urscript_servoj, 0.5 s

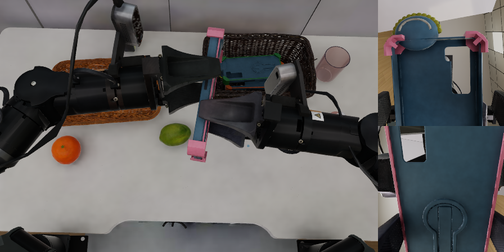R joints 26 63 -56 90 56 -13, 179 -25 474, 13 99 1, 18 -1 -98, 80. L joints -28 77 -68 -93 54 16, 228 -24 486, 13 -99 0, -19 -2 98, 100. Camera 3 1 907, 35 0 -94, 2 -100 1
servoj([0.4520, 1.0918, -0.9731, 1.5704, 0.9752, -0.2241]) # right
rq_move(50) # right
servoj([-0.4950, 1.3492, -1.1924, -1.6283, 0.9375, 0.2707]) # left
rq_move(0) # left

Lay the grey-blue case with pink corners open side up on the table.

servoj([0.4569, 1.0871, -0.9699, 1.5706, 0.9731, -0.2218]) # right
rq_move(155) # right
servoj([-0.4968, 1.3625, -1.1948, -1.6352, 0.9282, 0.2820]) # left
rq_move(155) # left
